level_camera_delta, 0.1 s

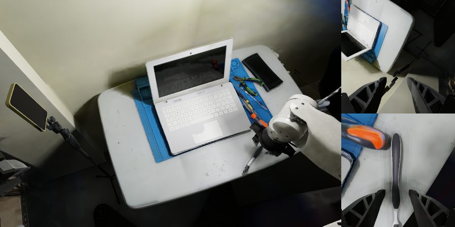R 304 828 251, -1 100 0, 76 1 -65, 40. L -303 509 102, 22 89 40, -61 45 -66, 34. Camera 860, 0 91 42, 100 0 0

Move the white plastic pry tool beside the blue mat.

R501515499500500500499 L500500500500500500501
